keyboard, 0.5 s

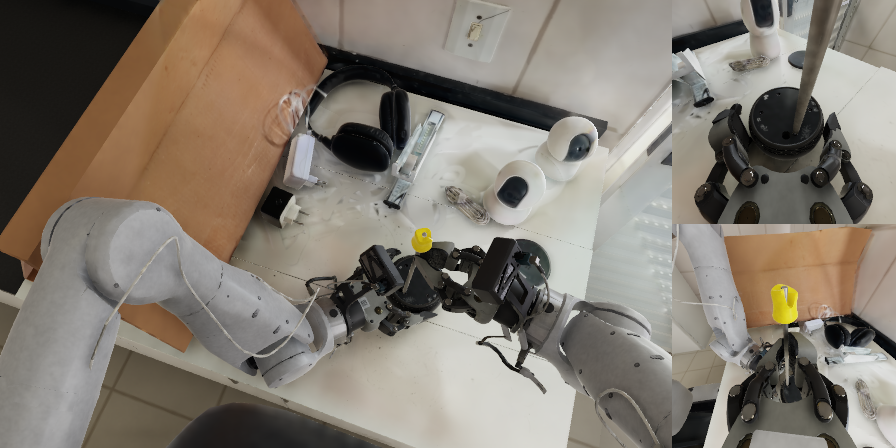R 109 685 252, -86 5 51, 51 0 86, 5. L 127 875 275, 85 25 46, 47 0 -88, 103. Camera 904, 0 92 40, 100 0 0

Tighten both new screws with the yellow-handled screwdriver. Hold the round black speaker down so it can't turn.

R> d2 f7 w1 q7 x5 L> x41
